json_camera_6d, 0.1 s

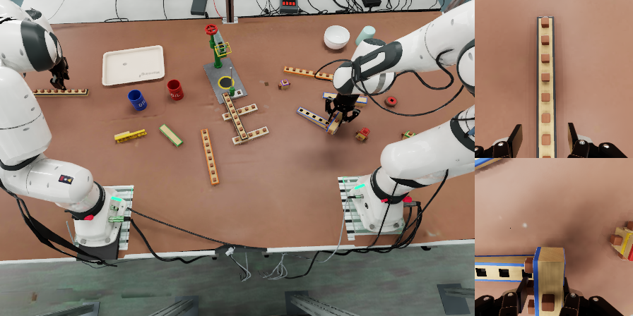R 411 -154 1114, -6 61 79, 81 50 -32, 43. L -773 -336 1189, -25 39 89, 0 -92 40, 57. Camera 1030, -1 -39 -92
{"right": {"position": [0.411, -0.154, 1.114], "rotation": [0.586, -0.623, 0.518, 0.809, 0.495, -0.318], "gripper": 0.043}, "left": {"position": [-0.773, -0.336, 1.189], "rotation": [-0.967, -0.098, -0.234, -0.003, -0.917, 0.398], "gripper": 0.057}}

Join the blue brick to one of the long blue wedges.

{"right": {"position": [0.410, -0.152, 1.118], "rotation": [0.587, -0.617, 0.524, 0.808, 0.494, -0.322], "gripper": 0.003}, "left": {"position": [-0.773, -0.336, 1.189], "rotation": [-0.968, -0.097, -0.233, -0.004, -0.917, 0.398], "gripper": 0.058}}
